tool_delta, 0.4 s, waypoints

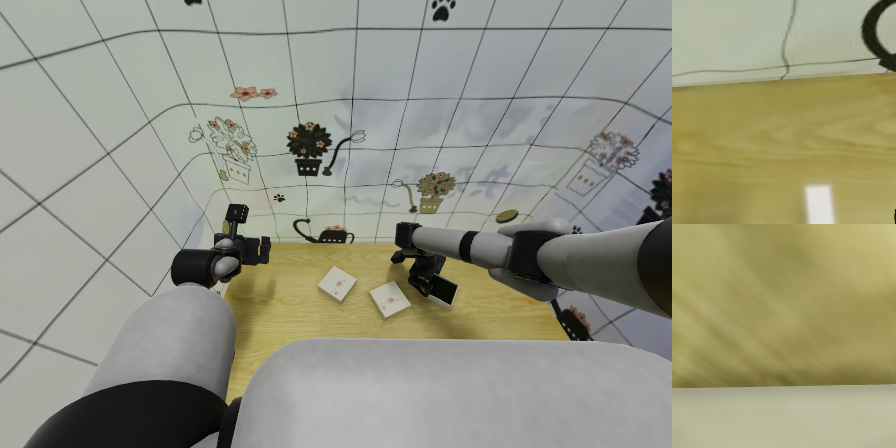R 296 666 377, 33 91 -25, 60 0 80, 84. L -226 508 406, 8 67 74, 99 -1 -10, 89. Base. Camera 687, 0 72 69, 100 0 0

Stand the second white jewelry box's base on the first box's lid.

R498497485499500499498 L500500500499500500500 B500500500
